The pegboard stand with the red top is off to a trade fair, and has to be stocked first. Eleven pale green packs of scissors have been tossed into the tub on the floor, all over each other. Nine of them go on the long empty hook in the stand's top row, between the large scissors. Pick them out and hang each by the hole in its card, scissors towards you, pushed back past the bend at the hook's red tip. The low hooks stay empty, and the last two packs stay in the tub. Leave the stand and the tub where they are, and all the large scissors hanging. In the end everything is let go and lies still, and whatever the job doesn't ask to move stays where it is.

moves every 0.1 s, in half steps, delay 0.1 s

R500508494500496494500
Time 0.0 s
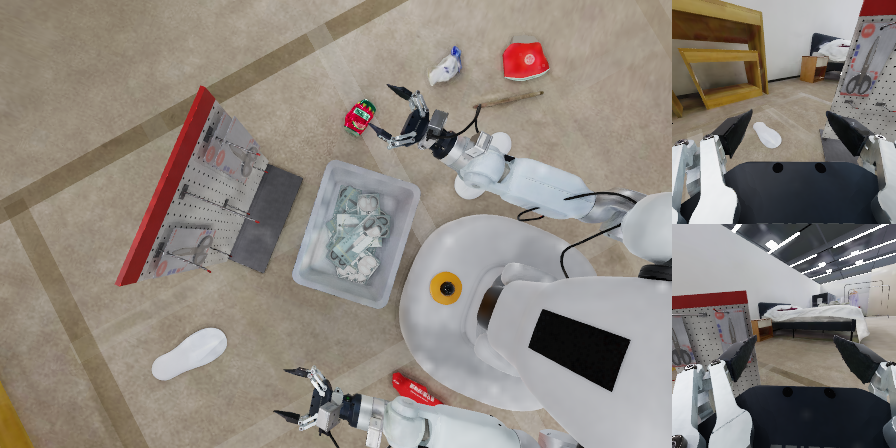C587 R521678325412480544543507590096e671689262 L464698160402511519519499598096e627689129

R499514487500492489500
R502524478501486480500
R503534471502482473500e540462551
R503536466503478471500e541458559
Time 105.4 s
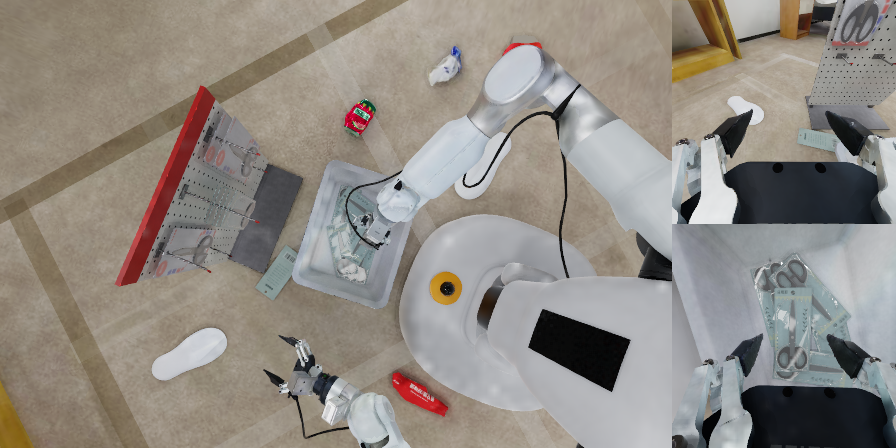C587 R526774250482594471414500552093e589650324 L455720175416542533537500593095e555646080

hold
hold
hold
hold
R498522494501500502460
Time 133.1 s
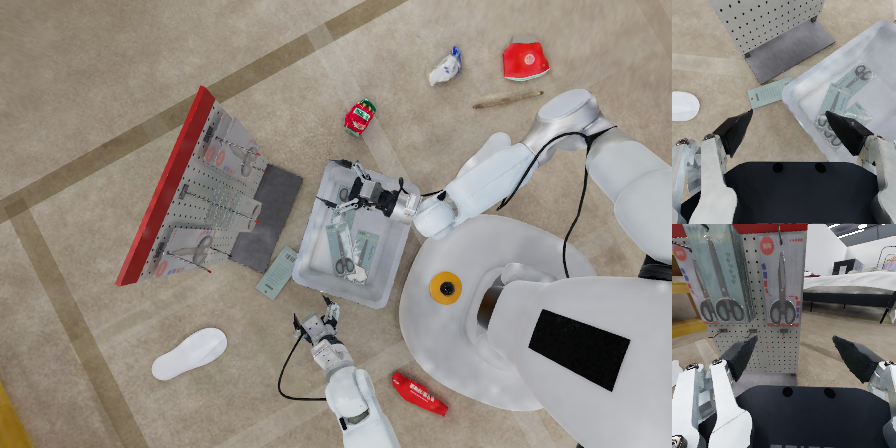C587 R493705292407509535535500593095e633675316 L481744208467582547584503555095e542657093

R540524555493502483500e546462527 L536544550489520489500e450510546
R526514532495500489500 L524530531491512493500
R525512535498500490500 L521530530492510497500
R532520541495500487500 L527538539491514495500e457500542
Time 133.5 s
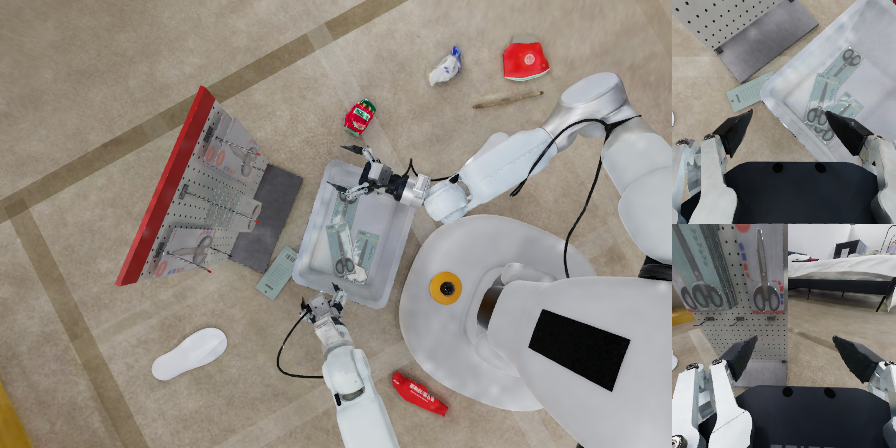C587 R498709299408517535536500593095e639669320 L485750214474586544588502547095e535660100

R538522556496500484500 L536546550491518493500
R526514537498500490500 L521532530494512496500
R526514537498500490500 L525536529494510496500
R532522541494500485500 L526542537493512499500e462504550
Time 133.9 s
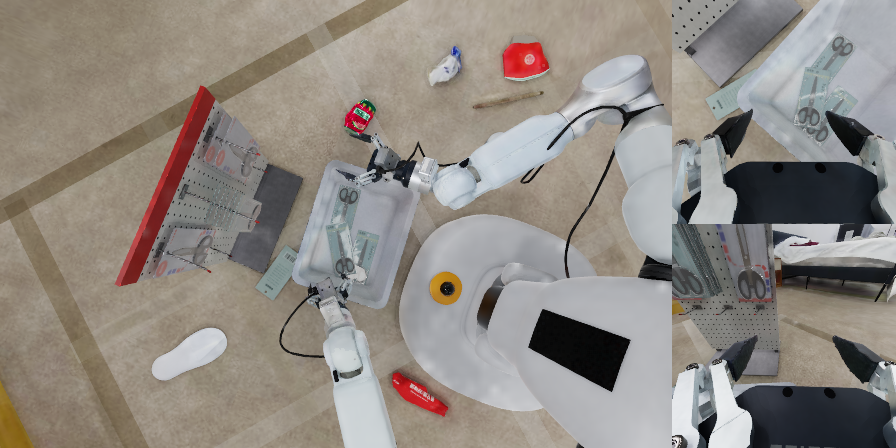C587 R505714309411529534536500593095e645660325 L492759224482589542593500538095e527661110

R538522556495500483500 L534546551492514497500e457506563
R526512537498500490500 L521534530493510499500
R525512535499500492500e522474506 L520534528493510499500
R527520534495500489500 L525542535493512499500
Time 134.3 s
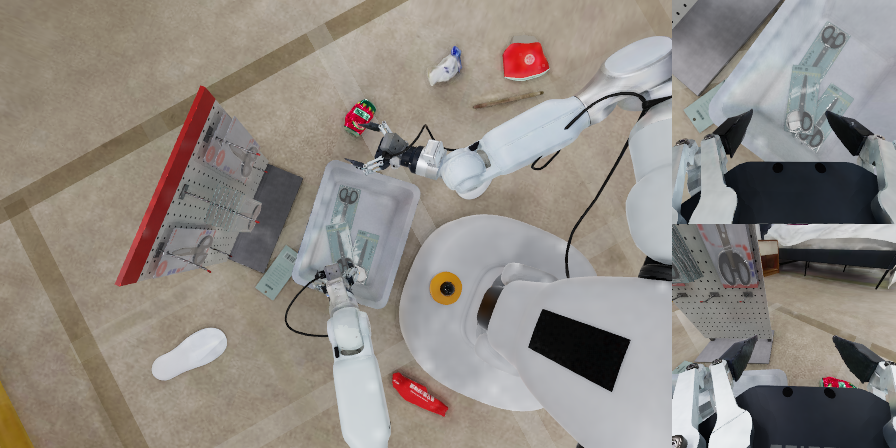C587 R509717315413536533536500593095e648653328 L496765230486591540595501531095e522662119

R531518544495502487500 L532542545492512497500e465500568
R523512534496502491500 L521534530493508499500e465488557
R509504518 L510526524494508500500
R502502504 L514526518496508500500
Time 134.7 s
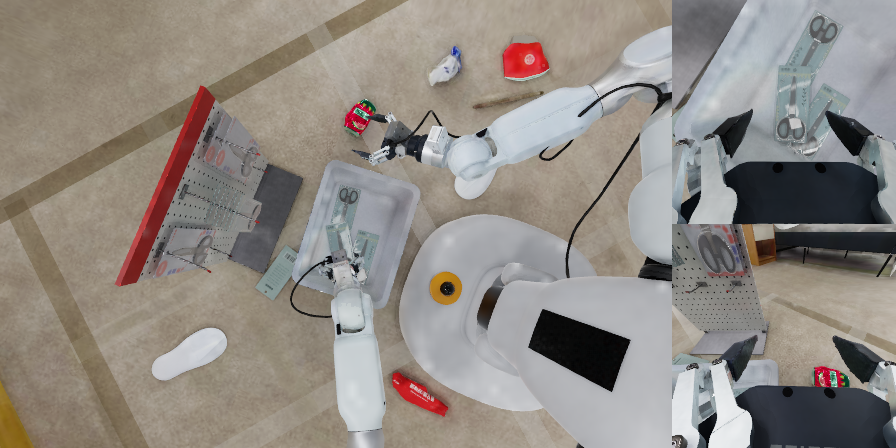C587 R514720322416542534537500593095e651648329 L502772238491593537597500524095e517662129

L512520519497506499500
L508516514497504499500e474480537
L505514513e470470538
L501512508496504502500
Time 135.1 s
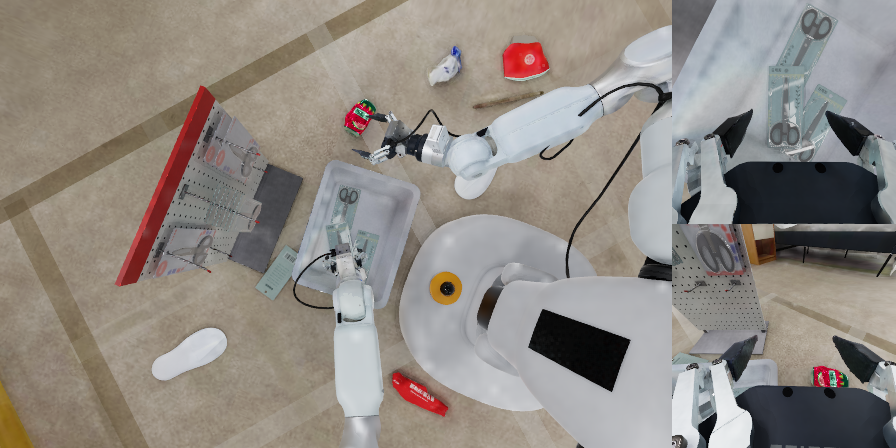C587 R514720322416542534537500593095e651648329 L504775242493593536598499521095e514661136

L504512505496504500500
L506510508
L504508509498504501500e479476532
L505510507e476468536
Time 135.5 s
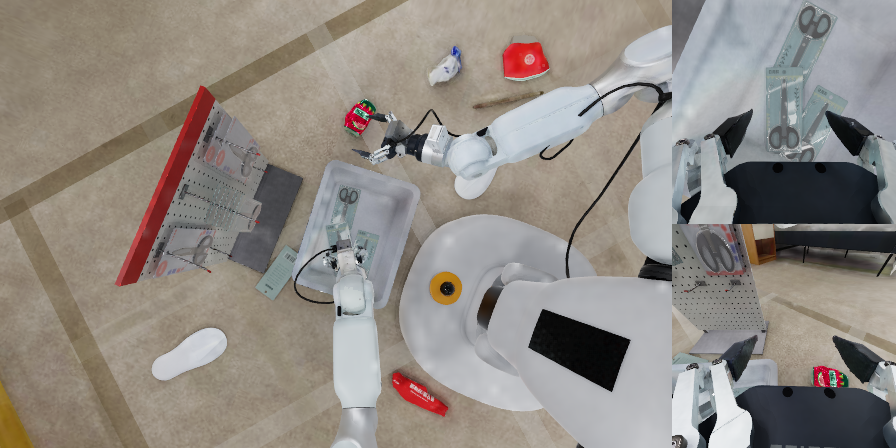C587 R514720322416542534537500593095e651648329 L506777244494594535598499519095e512659140

L496504502
L498504496
hold
hold
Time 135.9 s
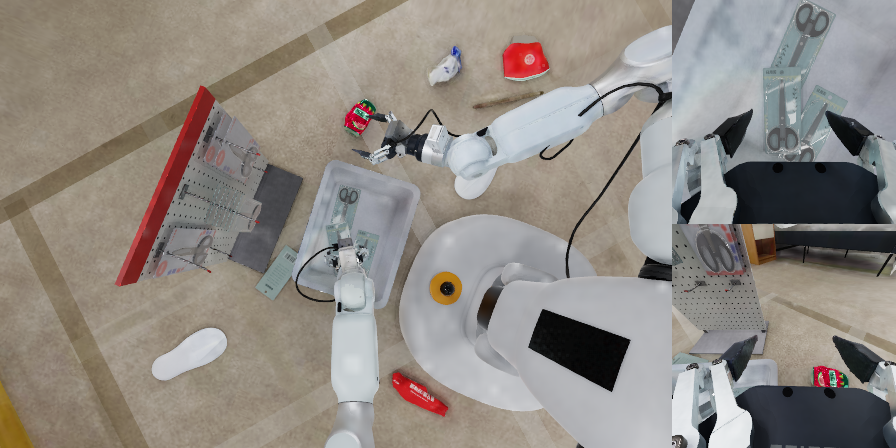C587 R514720322416542534537500593095e651648329 L506778244494594534598500518095e510657144

hold
L492520501501498497460
L484538504500498496460
L483562501498496494460e502512542
L483574501498496494465e505518550
